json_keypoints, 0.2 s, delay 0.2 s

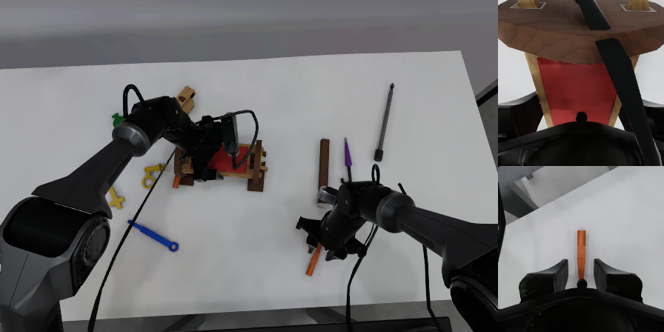R 218 -139 43, -33 14 -93, 44 90 -2, 32. L 427 80 69, -4 -37 -93, 99 -10 0, 80. Camera 177 18 774, 31 -1 -95, -3 -100 0
{"right": {"points": [257.5, -155.7, 154.6, 206.5, -162.2, 43.1, 229.8, -115.2, 42.0]}, "left": {"points": [431.4, 124.8, 180.5, 476.2, 74.8, 69.3, 377.0, 85.1, 69.4]}}

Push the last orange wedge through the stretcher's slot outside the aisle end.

{"right": {"points": [249.2, -149.2, 134.3, 197.2, -157.7, 23.3, 220.5, -110.5, 21.3]}, "left": {"points": [431.3, 124.9, 180.5, 470.6, 75.5, 69.3, 382.5, 84.6, 69.4]}}
